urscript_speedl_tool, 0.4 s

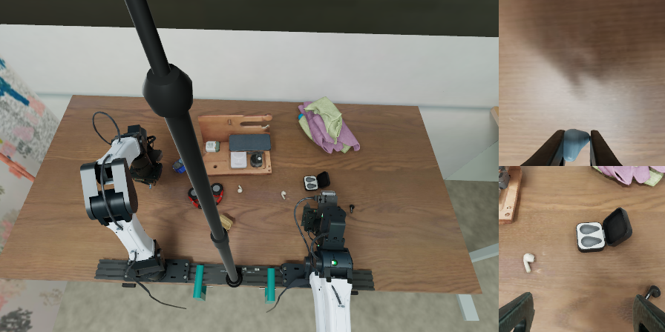R 231 854 338, 6 56 83, 100 -2 -6, 63. L -344 943 468, -2 100 -2, 99 2 -12, 16. Camera 1001, 1 87 49, 100 -1 0

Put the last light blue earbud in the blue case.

speedl(in_tool([0.000, 0.000, 0.000, 0.00, 0.00, 0.00]), a=5) # right
rq_move(79) # right
speedl(in_tool([0.139, 0.067, -0.050, -0.20, 1.16, 0.75]), a=5) # left
rq_move(219) # left
